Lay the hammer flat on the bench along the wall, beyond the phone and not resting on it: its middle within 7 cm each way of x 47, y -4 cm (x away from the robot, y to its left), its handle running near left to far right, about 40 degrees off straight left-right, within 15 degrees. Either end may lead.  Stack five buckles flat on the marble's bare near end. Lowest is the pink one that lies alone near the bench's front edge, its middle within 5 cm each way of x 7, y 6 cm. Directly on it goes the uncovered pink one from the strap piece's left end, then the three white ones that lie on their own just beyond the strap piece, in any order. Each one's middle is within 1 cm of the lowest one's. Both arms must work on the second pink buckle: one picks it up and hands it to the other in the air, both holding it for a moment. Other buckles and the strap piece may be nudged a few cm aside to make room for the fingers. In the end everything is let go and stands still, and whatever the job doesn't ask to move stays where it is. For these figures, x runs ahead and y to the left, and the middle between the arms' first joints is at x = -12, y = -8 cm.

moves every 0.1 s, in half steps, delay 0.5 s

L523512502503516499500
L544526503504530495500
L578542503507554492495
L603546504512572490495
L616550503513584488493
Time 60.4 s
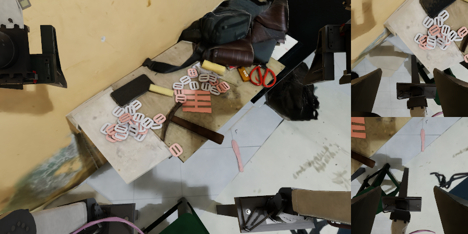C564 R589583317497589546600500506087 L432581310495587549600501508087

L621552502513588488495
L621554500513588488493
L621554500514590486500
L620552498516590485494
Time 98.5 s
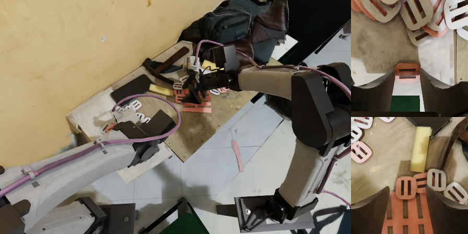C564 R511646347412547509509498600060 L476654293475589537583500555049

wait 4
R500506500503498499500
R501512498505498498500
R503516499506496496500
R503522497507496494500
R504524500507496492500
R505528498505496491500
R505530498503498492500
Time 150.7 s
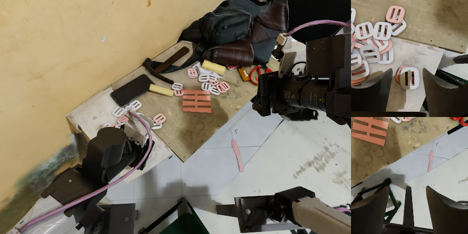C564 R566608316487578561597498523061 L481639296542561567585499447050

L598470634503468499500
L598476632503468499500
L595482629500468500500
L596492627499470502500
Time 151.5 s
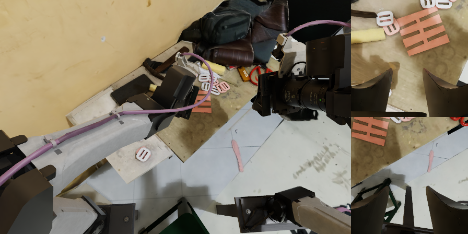C564 R566608316487578561597498523061 L513632335527567569594498465050

L561526576502482501500
L533534549502488501500
L519544535504494500500
L506556519501498503500
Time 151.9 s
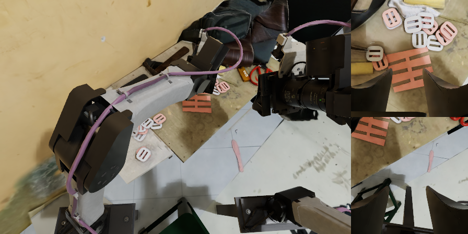C564 R566608316487578561597498523061 L530633356518569570597498477050

L502562518
L500564511498502506500
L495564507495502507500
L493558502495502507500
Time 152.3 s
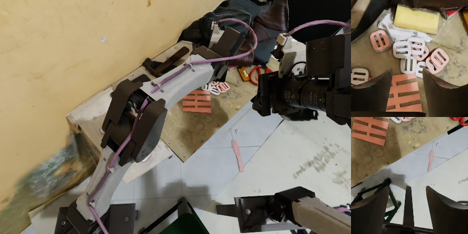C564 R566608316487578561597498523061 L537637365515569570598497482050

L489550500495502507500
L489544500495500509500
L489540502495500509500
L489538502497500508500
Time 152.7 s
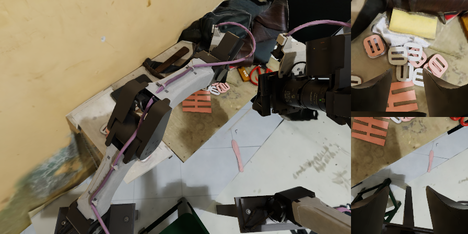C564 R566608316487578561597498523061 L540641367517568572598495481050

L489536502497500508500
L489534502497500508500
L489534502497500508500
L489534502497500508500
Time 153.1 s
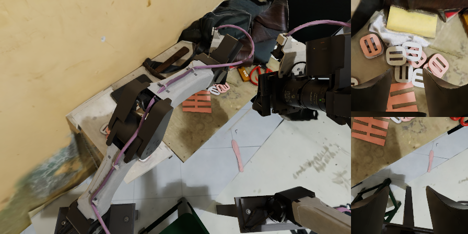C564 R566608316487578561597498523061 L540642367517568571598495481050

L489534502497500508500
L489534502497500508500
L489532502495500507500
L491526501496500505500
L494514500
L498502499
hold
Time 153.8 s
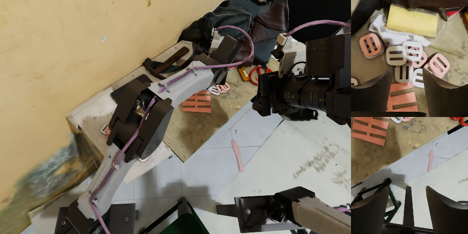C564 R566608316487578561597498523061 L540644367517568571598496481050

hold
hold
L497506501499500502500
L495514502499500504500
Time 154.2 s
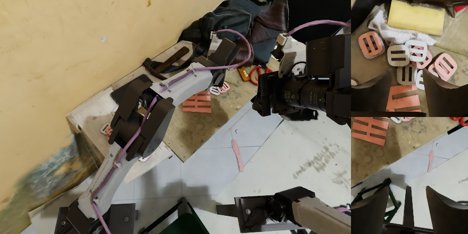C564 R566608316487578561597498523061 L538647367515570570598498481050

L493518502
L493520502498500506500
L493516502
L495510502
L497504503
L497502503
hold
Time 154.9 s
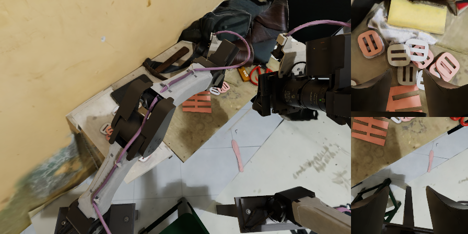C564 R566608316487578561597498523061 L538649367515571569598499480050

L497502503
L497502503
L497502503
hold
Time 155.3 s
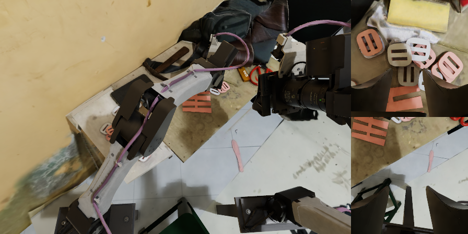C564 R566608316487578561597498523061 L538650367514571569598500480050

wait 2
L499496502
L499496502
L501496503
L502496501
L502496501
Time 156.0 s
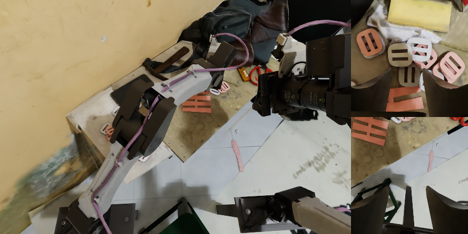C564 R566608316487578561597498523061 L537651368513571569598500481050

L501494503
L502494501
L502494501
L502494501
L502494501
L502494501
L502494501
L502494501
L502494501
L504496500
L507498498
L508500501
L508502501
L508502501
L507502498
L507500498
L509498499
L509498499
L509498499
L509498499
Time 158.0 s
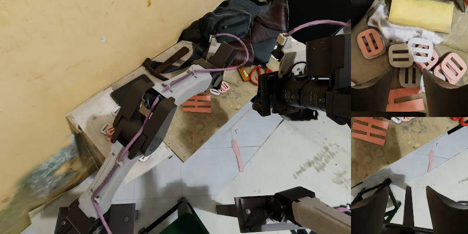C564 R566608316487578561597498523061 L537651368513571569598501481050

L507498498
L507498498
L505498498
L504498500
L504500500
L504498500
L505500498
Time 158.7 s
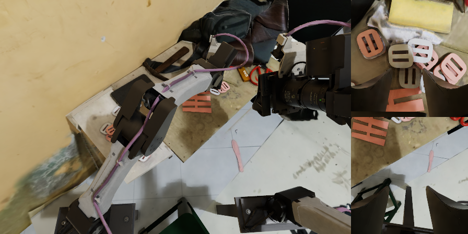C564 R566608316487578561597498523061 L537651368513571569598501481050

L505500498
L504500500
hold
L504500500
L503500497
L503500497
L503500497
L503500497
L503500497
hold
L501506496
L502510494498502499500
L501512492
L501518492497502501500
L499524491495502502500
L497530490495502502500
L498534489494502504500
L498532489494502504500
L498534489494502504500
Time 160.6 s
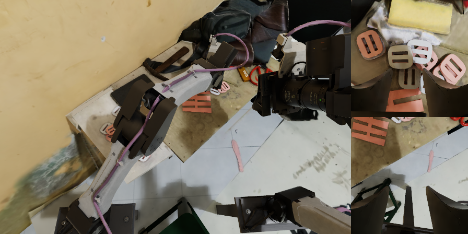C564 R566608316487578561597498523061 L537651368513571569598500481050

L498536489492502504500
L498536489492502504500
L498540489492502504500
L496546488492502505500
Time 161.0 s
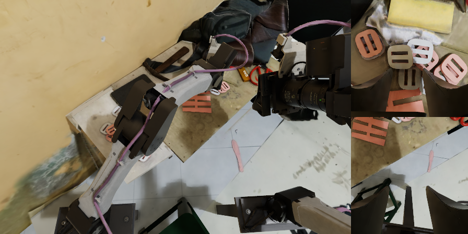C564 R566608316487578561597498523061 L537652368513571569598501481050

L497552486492502505500
L500500500500500500500
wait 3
L500506500
L501510498
L499512497497500501494
L499516497497500501494
L499516497497500501492
L499516497497500501495
L499514497497500501460
L499514497497500501460
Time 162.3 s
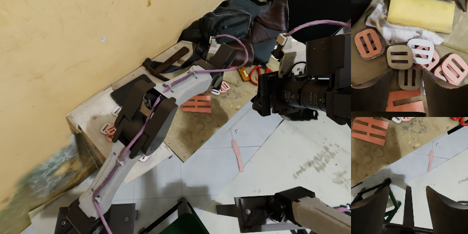C564 R566608316487578561597498523061 L537652368513571569598501481049

L501514498497500501465
L499514497497500501465
L499512497497500501465
L499514497
